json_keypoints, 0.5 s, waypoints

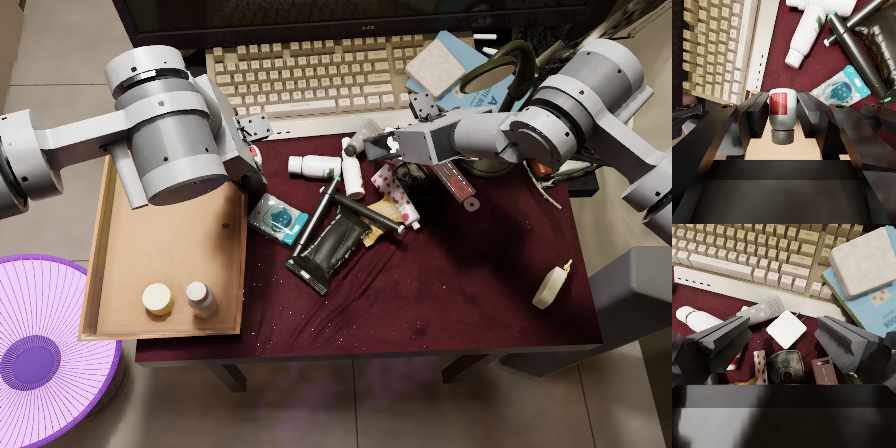R 630 -76 64, 54 20 -82, 35 -94 0, 69. L 581 138 90, 34 -11 -94, -89 -35 -28, 31. Camera 193 61 756, 40 -5 -92, -5 -100 4
{"right": {"points": [565.6, -99.9, 162.5, 614.6, -34.3, 64.2, 645.7, -118.0, 64.3]}, "left": {"points": [540.2, 151.5, 201.9, 558.0, 129.3, 82.6, 603.2, 147.2, 96.7]}}

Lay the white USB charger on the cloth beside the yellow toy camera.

{"right": {"points": [563.1, -98.5, 160.0, 611.5, -32.8, 61.3, 643.3, -116.8, 61.7]}, "left": {"points": [522.6, 164.0, 216.7, 580.2, 197.8, 114.4, 615.0, 182.7, 139.0]}}
